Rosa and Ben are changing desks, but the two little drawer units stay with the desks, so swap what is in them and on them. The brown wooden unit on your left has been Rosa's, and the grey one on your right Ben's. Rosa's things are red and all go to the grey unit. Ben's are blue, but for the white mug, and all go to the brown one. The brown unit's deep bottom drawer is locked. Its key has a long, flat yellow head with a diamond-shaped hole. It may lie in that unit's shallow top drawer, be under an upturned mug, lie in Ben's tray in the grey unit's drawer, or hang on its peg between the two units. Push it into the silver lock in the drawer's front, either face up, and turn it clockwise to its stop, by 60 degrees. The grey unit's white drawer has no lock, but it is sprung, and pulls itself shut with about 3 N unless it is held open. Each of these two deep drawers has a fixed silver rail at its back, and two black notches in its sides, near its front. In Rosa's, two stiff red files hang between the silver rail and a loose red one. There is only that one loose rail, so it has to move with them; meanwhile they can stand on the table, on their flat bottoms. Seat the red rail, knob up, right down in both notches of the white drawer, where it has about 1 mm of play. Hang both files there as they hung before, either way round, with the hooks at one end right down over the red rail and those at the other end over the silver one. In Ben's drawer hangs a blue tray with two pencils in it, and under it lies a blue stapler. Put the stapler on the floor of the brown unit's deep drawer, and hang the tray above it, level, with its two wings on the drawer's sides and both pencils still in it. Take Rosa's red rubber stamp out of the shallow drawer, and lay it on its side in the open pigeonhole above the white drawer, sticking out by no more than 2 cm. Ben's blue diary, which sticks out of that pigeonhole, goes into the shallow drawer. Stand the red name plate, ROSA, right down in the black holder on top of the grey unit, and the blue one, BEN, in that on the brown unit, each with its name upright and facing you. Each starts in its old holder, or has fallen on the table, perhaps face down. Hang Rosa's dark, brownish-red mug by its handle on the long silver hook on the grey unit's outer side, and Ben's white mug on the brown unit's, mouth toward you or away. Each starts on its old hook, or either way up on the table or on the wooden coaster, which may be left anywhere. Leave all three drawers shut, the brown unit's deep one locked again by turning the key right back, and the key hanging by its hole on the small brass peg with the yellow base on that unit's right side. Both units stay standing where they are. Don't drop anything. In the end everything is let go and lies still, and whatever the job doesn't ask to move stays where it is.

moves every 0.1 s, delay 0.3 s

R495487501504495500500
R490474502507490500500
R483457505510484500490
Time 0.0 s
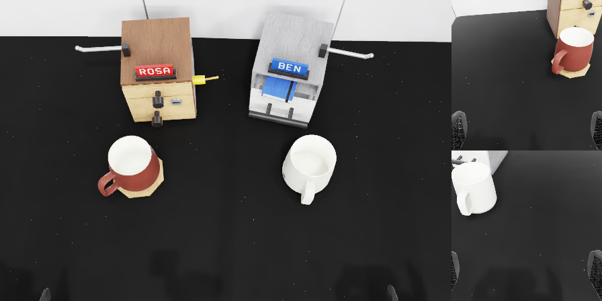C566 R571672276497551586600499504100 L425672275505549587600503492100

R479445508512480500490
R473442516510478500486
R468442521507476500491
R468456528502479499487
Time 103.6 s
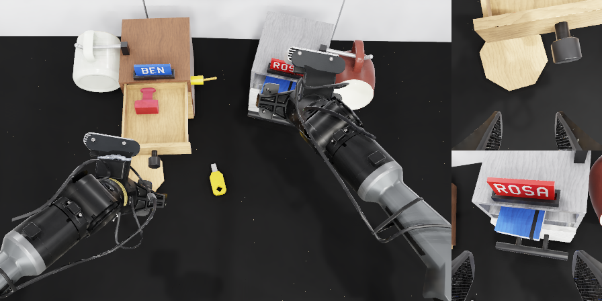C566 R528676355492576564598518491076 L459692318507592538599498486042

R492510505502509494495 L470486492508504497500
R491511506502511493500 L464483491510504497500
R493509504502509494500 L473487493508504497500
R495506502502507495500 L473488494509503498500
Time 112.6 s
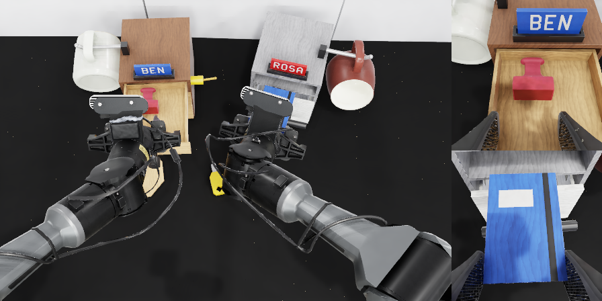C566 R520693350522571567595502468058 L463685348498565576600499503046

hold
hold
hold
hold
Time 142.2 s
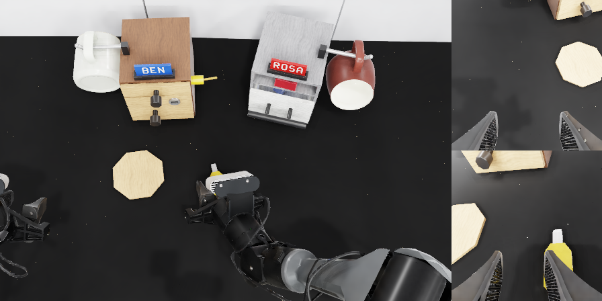C566 R492710328458550576590530530033 L423677310514576564598500478049

R509506493507505491500
R508505494506504491500
R508504495505504492500
R506503496504503494500
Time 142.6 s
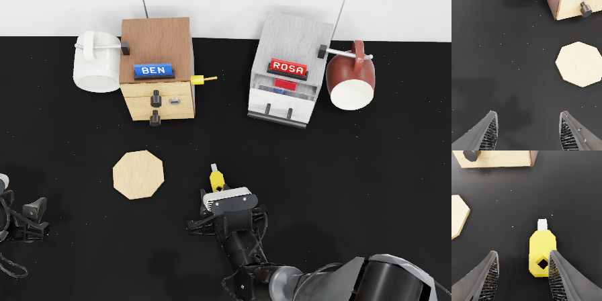C566 R495712325468547582595518527038 L423677310514576564598500478049

R505503496504503494505
R505503496505503494505
R504502496504503494500
R503501498503502496500
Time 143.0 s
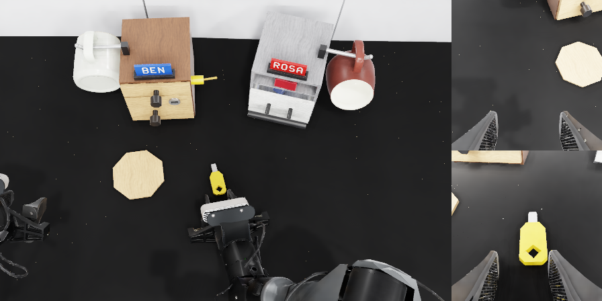C566 R496714323475545586597509524039 L423677310514576564598500478049

hold
R500498502
R499497502
R499498502
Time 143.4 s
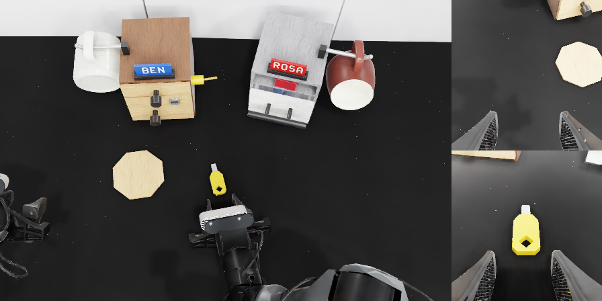C566 R498715322479543588597502522042 L423677310514576564598500478049

R499498501
R499498501
R498498501
hold
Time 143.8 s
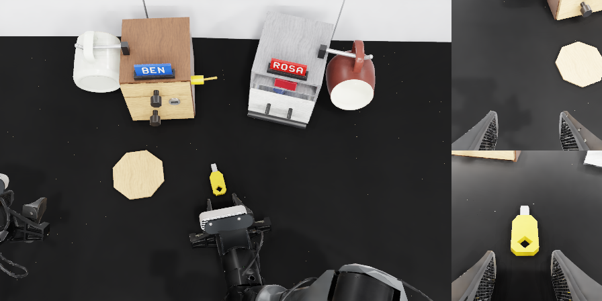C566 R498715322480543588598501522042 L423677310514576564598500478049

hold
hold
hold
R501504509
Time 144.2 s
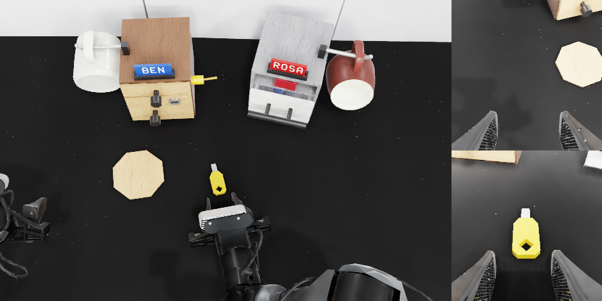C566 R498714322480542588598502522042 L423677310514576564598500478049

R501506516500501501500
R501506516
R499506516
R497506514
R496506513
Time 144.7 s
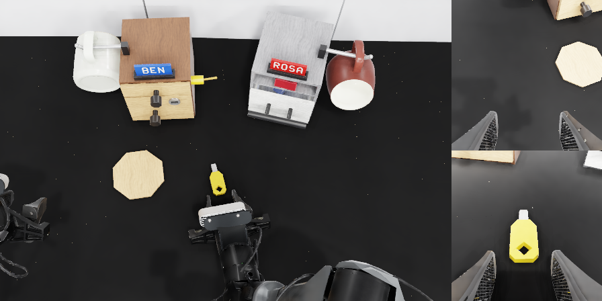C566 R498715325481542589598501521042 L423677310514576564598500478049

R496505508
R497505506
R497506506
R497506508
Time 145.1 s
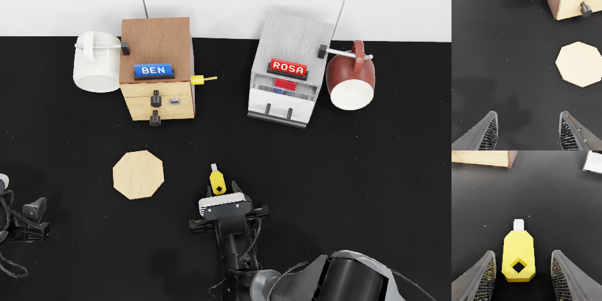C566 R498717329481541589598501520042 L423677310514576564598500478049

R497506507
R497505506
R497505506
R497504504
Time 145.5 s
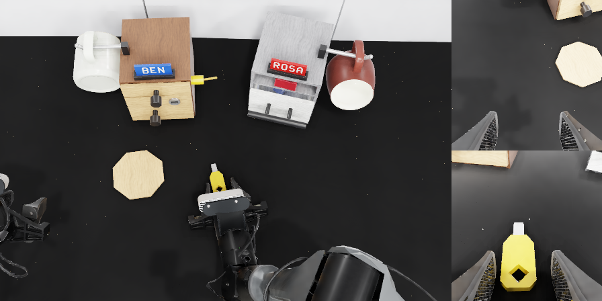C566 R497718331481541589598501520042 L423677310514576564598500478049

R498503502
R498503501
R498503500
R498503500
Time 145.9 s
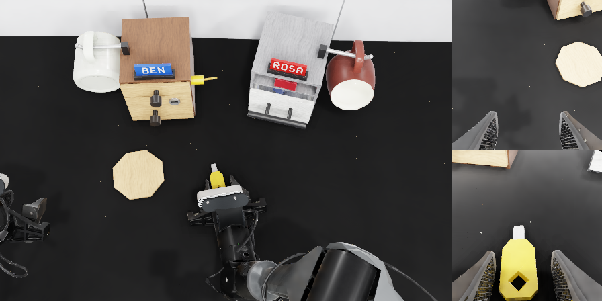C566 R497718333481541589598501520042 L423677310514576564598500478049

R498503500
R499502500498499501495
R499501501499499500495
R500501500499500500490
R500501500499500500490
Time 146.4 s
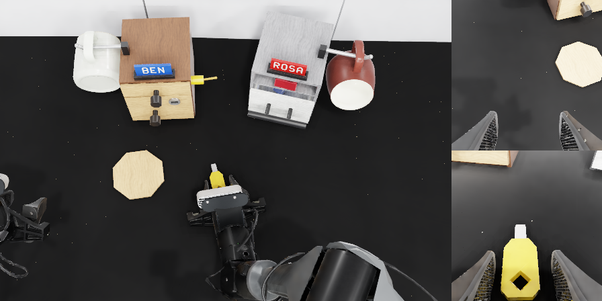C566 R496719333480542589598502521041 L423677310514576564598500478049

R500501499499500500490
R500501499499500500490
R500501499500500500490
R500501499500500500490
